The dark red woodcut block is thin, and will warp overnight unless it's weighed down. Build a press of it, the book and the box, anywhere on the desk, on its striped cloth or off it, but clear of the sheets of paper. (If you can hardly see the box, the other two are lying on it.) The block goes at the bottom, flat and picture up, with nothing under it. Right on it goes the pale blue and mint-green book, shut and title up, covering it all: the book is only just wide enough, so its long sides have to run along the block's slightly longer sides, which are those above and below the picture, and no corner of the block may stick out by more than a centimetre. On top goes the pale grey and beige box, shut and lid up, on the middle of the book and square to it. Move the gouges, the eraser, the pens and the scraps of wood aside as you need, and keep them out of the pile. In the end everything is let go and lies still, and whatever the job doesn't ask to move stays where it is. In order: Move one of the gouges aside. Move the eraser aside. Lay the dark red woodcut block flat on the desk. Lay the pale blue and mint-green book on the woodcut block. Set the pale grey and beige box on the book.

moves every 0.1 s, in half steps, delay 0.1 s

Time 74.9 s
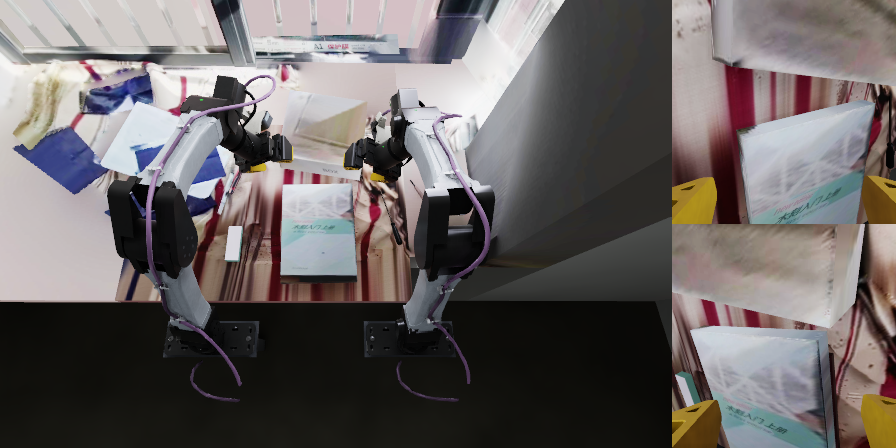C569 R516692358450586508586550492069 L467689364549587511587451500070

R520530543491508485505 L482546552493508515505
R518538545490508484505 L482556552492510517505
R519542553491508485500 L484558563495510516500
R505554552497506488500 L487572566502508514500
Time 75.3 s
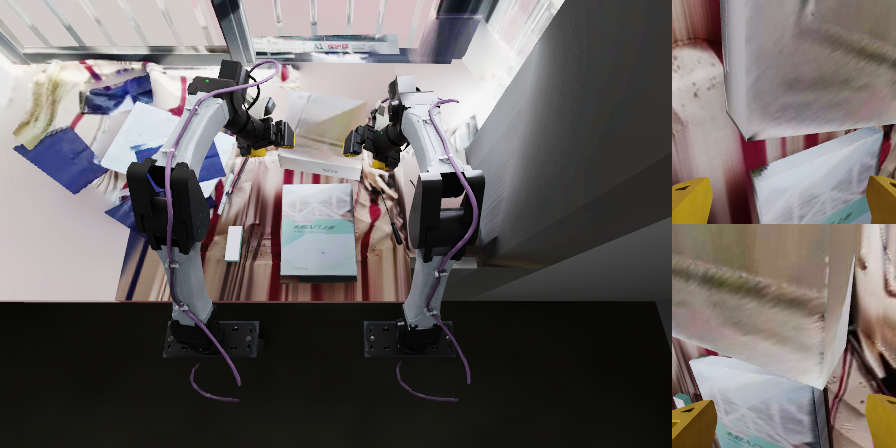C569 R517694366453588508587548491073 L466692372547588509588453496074

R492562549504504488500 L492578559506506512500
R489550540506504489500 L493564545507504511500
R483548525504502495500 L512560527502502504500
R476542512502502501500 L526554513498502499500
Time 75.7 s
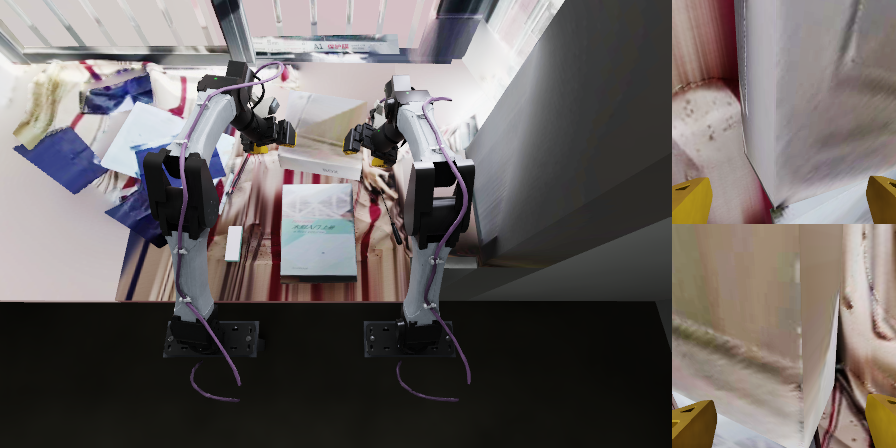C569 R518702371455589507588546489073 L466700377545589506589455494074

R472542501499500504500 L536556503495500496500
R473544492493500505500 L532558497492500497500
R472540491493500505500 L537552498492500497500
R468534495495502506500 L540542504494500495500
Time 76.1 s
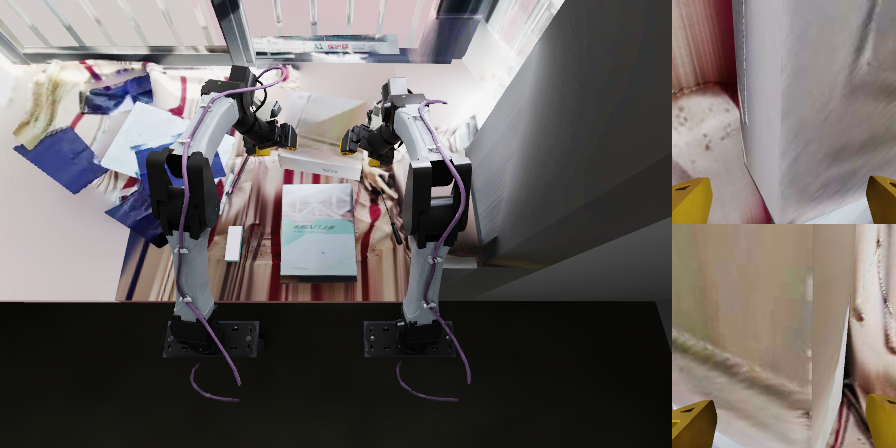C569 R516704372453588508588547490073 L467703377546589506589454493074

R471532495495502503500 L533540506495498496500
R474530495495502503500 L529540505495498496500
R492514504501502498500 L514526508498498499500
R506498512508502493500 L503510510502500501500
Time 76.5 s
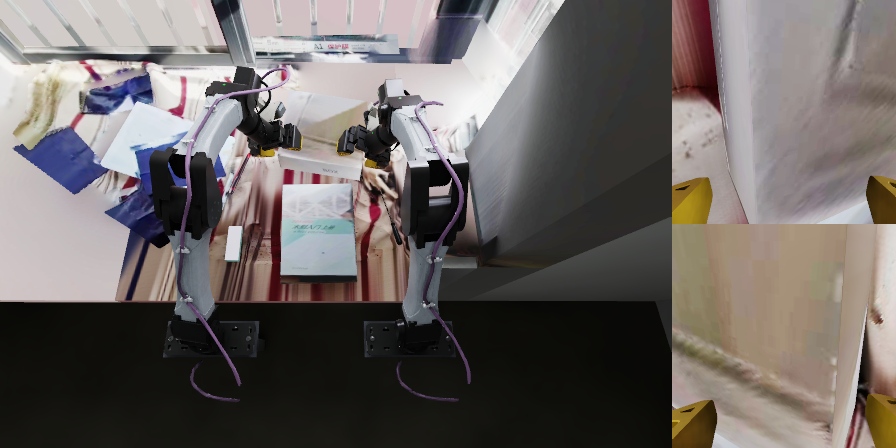C569 R514704372452587508587549490073 L470703377548588506588453493074

R507500511506502492500 L503510510
R505500509505502494500 L505510509
R501500508505500494500 L508510509
R501500508505500494500 L508510509
R501500508505500494500 L507510511
R501500508505500494500 L507510511
R501500508505500494500 L505510509
R501498508505500494500 L505510509
R501498508505502497500 L505510509
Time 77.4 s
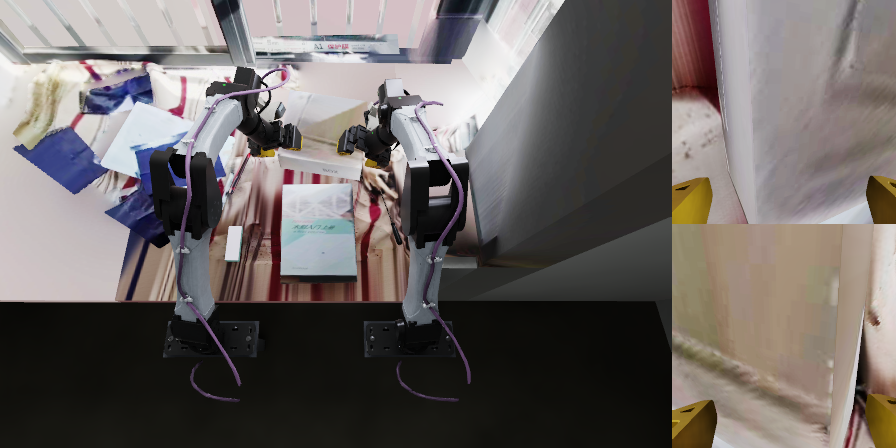C569 R514704372453588509587547489073 L470703377548588506588453493074

R501496508 L505510509
R499496507 L505510509
R499496504 L505510509
R499496504 L504510511
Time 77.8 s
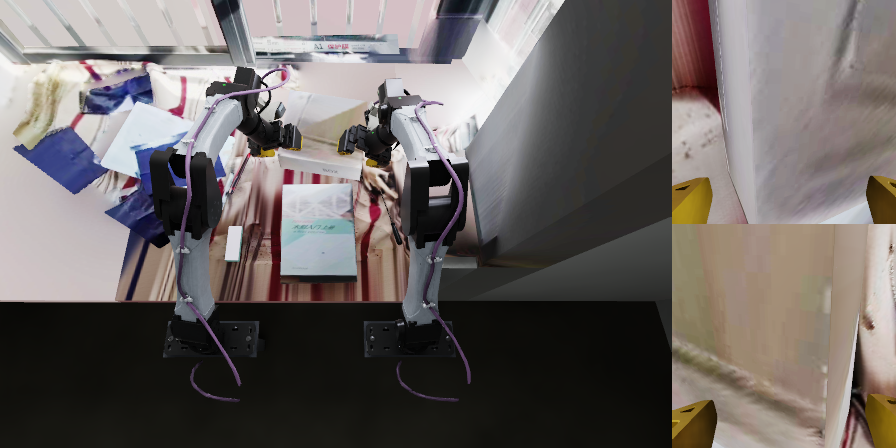C569 R514705372454588510588547490073 L470703377548588506588453493074

R499496504 L504512508
R500496503 L502514504
R500496503 L502514501
R500496503 L502512501
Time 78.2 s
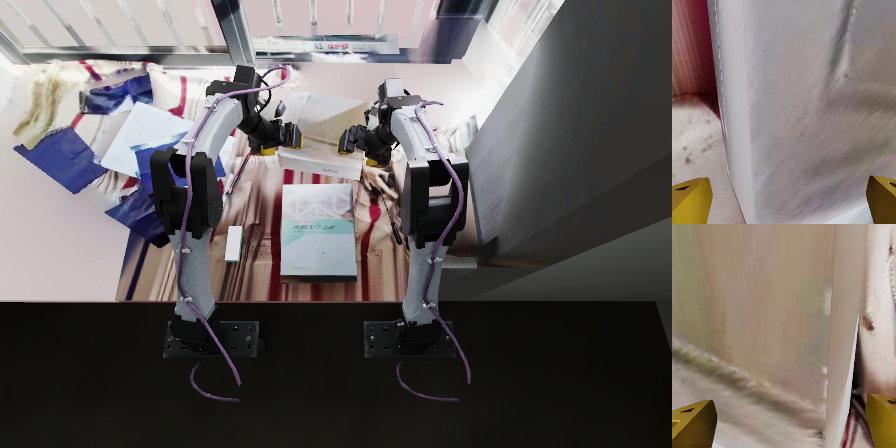C569 R514705373454588510588547490073 L470703378548587507588453492074

R498496503 L502512501
R498496503 L502514501
R500496503 L502514501
L502514501
L502512501
R478500503500502500500 L520526500497498500500
R458504502499502504500 L538538500494496501500
R439496506501500508500 L555532495494500498500
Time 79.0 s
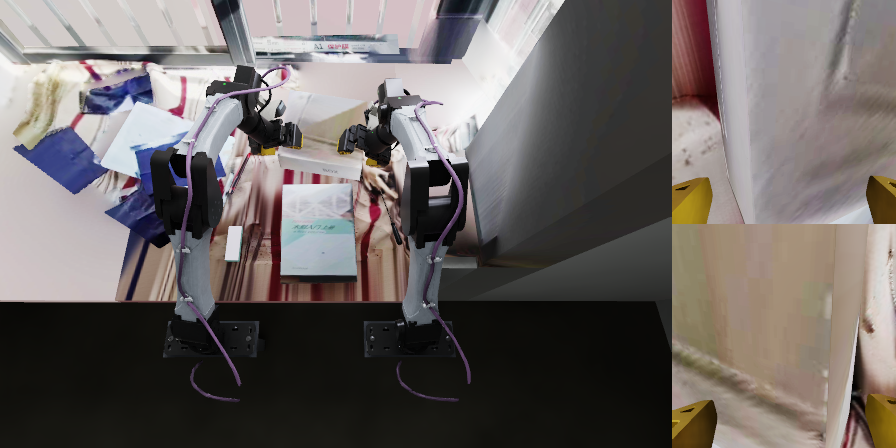C569 R514704373454588510588547490073 L471703378548587507588452492074

R431486510505496514500 L565520488493502492500
R427478509504494521500 L570500486495504486500
R415470507507488526500 L581488484498508480500
R418462494503488525500 L578480478495510481500
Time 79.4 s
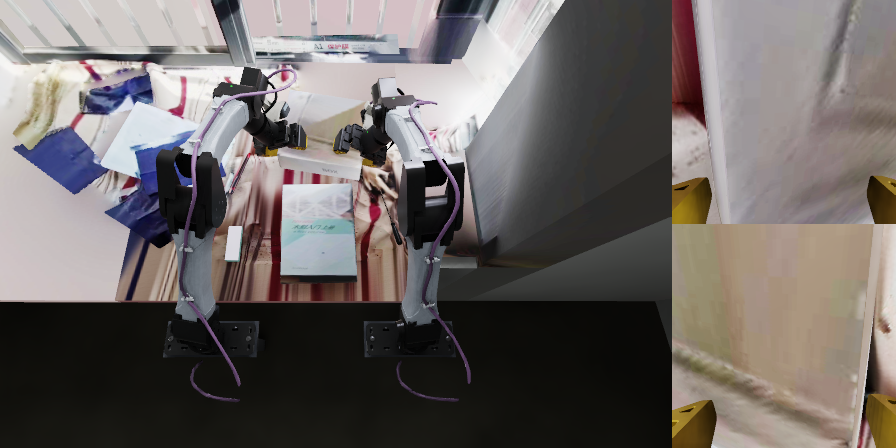C569 R512705373456589511588546488074 L473705378547588507588453494075

R422456482497488526500 L575472472492510481500
R422434482500488526500 L575462472492512481500
R421416484502486527500 L575452472492512481500
R421400484505484527500 L577430474496512479500
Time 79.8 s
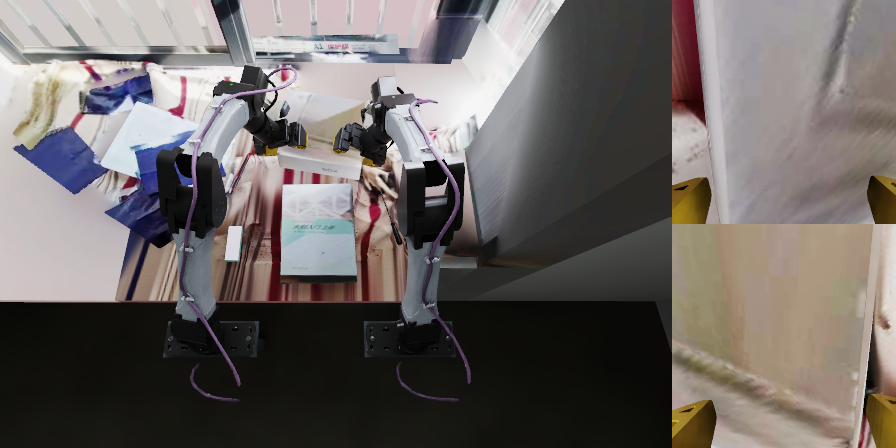C569 R512703373456589510588545487074 L473703378546588507589454495075

R421390484507484526500 L576414471497512478500
R423388472507480526500 L574412451490512480500
R423386462507476526500 L570412430485512480500
R424400441503474525500 L569414427490510480500
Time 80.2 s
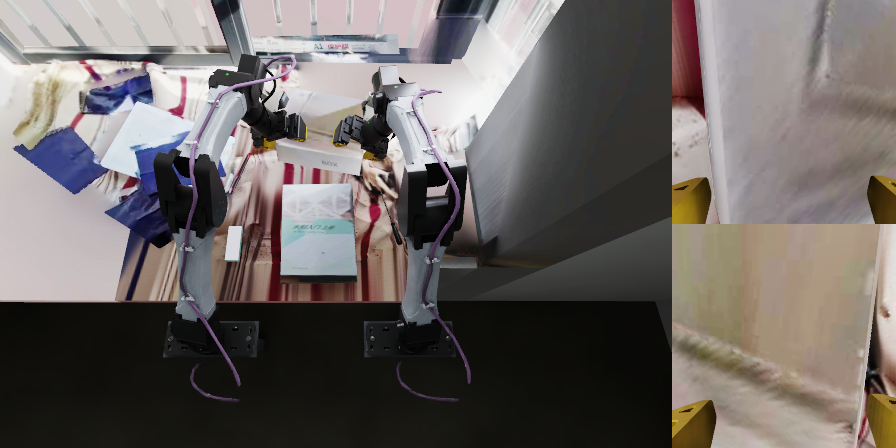C569 R512695372456589509588545487074 L473696379546589508589455495075

R427412425500474526500 L571410429499508479500
R425416421509472527500 L567412408502504478500
R425422424518470529500 L564418392503502480500
R424434445519472530500 L563428412504502478500
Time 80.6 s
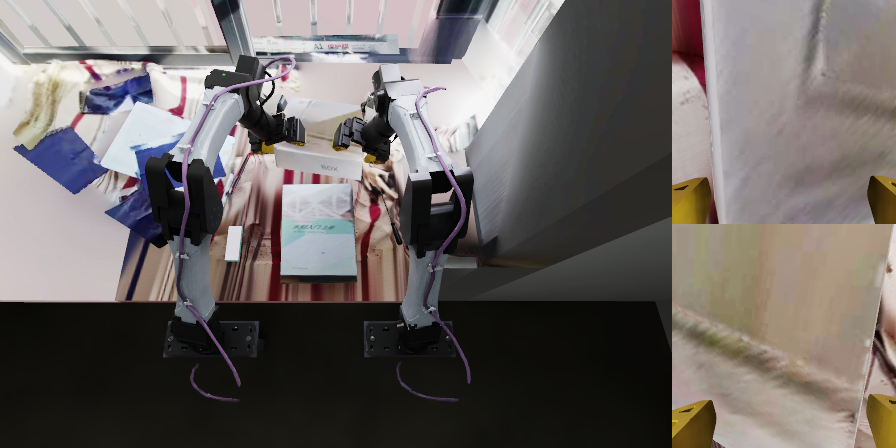C569 R512690364457590506589544490074 L472692370545589505589455499075

R425444449519472530500 L563436420509502479500
R426456442517472531500 L563446420510500477500
R427462435514472531500 L559452414510500477500
R428458426514472531500 L559448412511498476500
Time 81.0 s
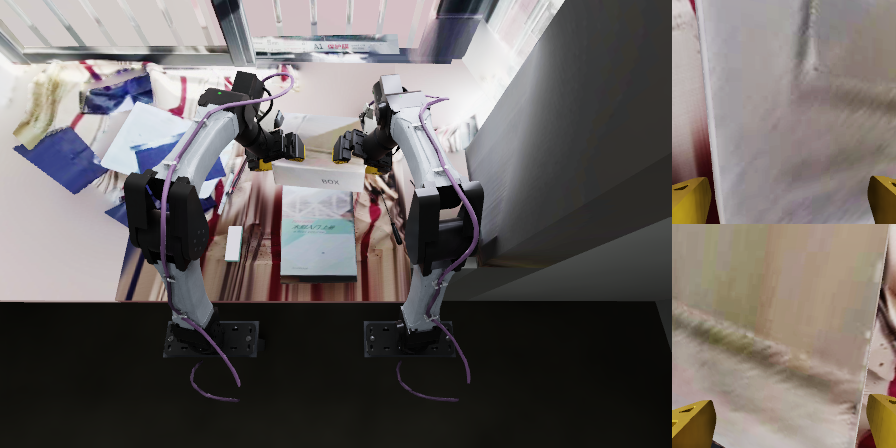C569 R512688355457590504590543496074 L472690358544590506590456504075

R430456425515474532500 L558446413514498475500
R430458430513476533500 L559448424514500475500
R431460426510480533500 L558448426515502474500
R434464423507484533500 L556454425515502474500
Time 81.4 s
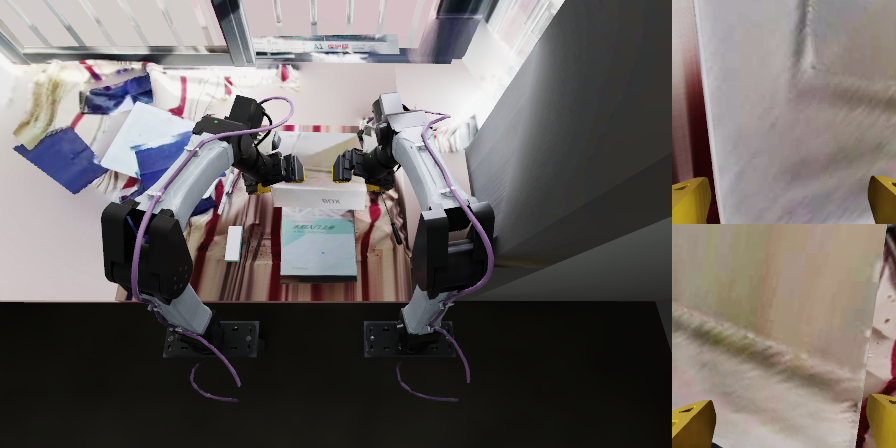C569 R512688344457590503590543500074 L472689344543590508590457508075

R434466425505486532500 L557456430515504474500
R440468420505488532500 L558454429514506473500
R444472418507490531500 L558458426515506471500
R445476421505490529500 L559462432512506471500
